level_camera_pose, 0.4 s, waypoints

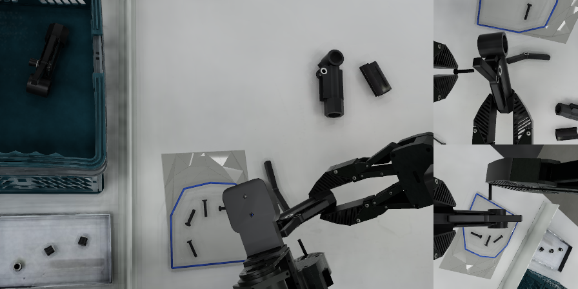R 333 727 146, -61 77 -17, -49 -19 85, 30. L 304 723 57, 48 83 28, 79 -55 26, 7. Camera 846, 23 93 28, 97 -24 0
R583682287439577483451481585030 L576681264548583528579445526007

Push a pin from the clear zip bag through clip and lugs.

R583682287439577482451481585000 L576680266548583529579445526000
